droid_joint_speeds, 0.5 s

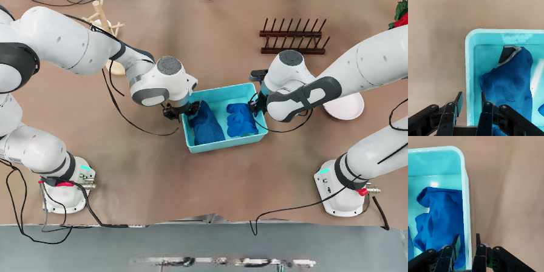R joints 24 -3 27 -159 13 159 29, 250 -221 76, -1 8 -100, 19 -98 -8, 29. L joints -20 12 -43 -142 13 153 -84, 218 89 78, 0 -7 -100, 20 -98 7, 33. Camera -282 10 1094, 39 0 -92, 1 -100 1

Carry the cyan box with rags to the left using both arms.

[-0.01, 0.01, 0.00, 0.00, -0.01, 0.01, 0.01, 1.00, -0.01, 0.02, 0.01, 0.01, 0.01, 0.00, 0.00, 1.00]
